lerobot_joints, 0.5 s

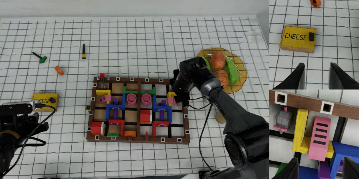R joints 19 99 -73 1 65 100, 315 -193 119, 3 1 -100, -99 -14 -3, 44. L joints 4 40 -42 -3 53 2, 206 300 234, 68 2 -74, 4 -100 1, 24. Camera 0 -2 866, 42 -3 -91, -4 -100 2
{"right_j1.pos": 19.0, "right_j2.pos": 98.6, "right_j3.pos": -72.6, "right_j4.pos": 0.8, "right_j5.pos": 65.4, "right_j6.pos": 99.9, "right_grip.pos": 44, "left_j1.pos": 4.0, "left_j2.pos": 39.6, "left_j3.pos": -41.9, "left_j4.pos": -2.9, "left_j5.pos": 53.1, "left_j6.pos": 1.5, "left_grip.pos": 24}

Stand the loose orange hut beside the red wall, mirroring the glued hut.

{"right_j1.pos": 24.7, "right_j2.pos": 98.1, "right_j3.pos": -74.2, "right_j4.pos": 0.1, "right_j5.pos": 66.7, "right_j6.pos": 66.7, "right_grip.pos": 57, "left_j1.pos": 4.0, "left_j2.pos": 39.6, "left_j3.pos": -41.9, "left_j4.pos": -2.9, "left_j5.pos": 53.1, "left_j6.pos": 1.5, "left_grip.pos": 23}
